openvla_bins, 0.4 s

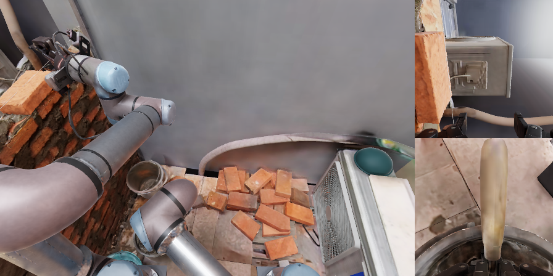R -238 592 1255, 20 71 68, -58 64 -50, 11. L -515 -252 679, -89 -31 33, -6 -63 -77, 65. Camera 1493, -3 -63 -78

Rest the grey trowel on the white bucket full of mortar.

127 122 122 128 128 128 118 128 128 128 128 128 128 188
